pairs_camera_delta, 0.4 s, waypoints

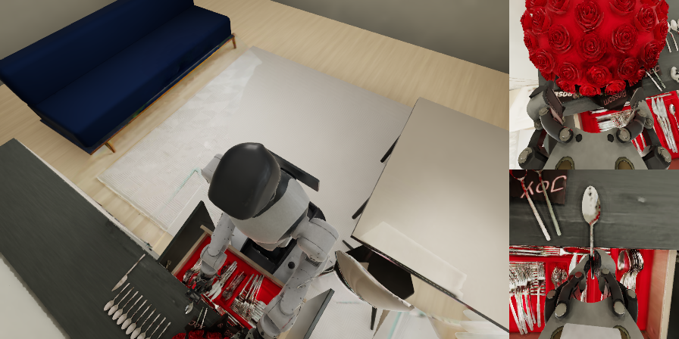R -263 596 1172, -33 86 39, -85 -45 28, 6. L -53 714 922, -59 78 18, -68 -61 40, 121. Camera 1398, 0 -53 -85

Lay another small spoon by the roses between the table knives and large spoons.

R: position x=+1 y=-5 z=-5 rotation rx=-0.1 ry=+0.2 rz=-0.1 grip=-6
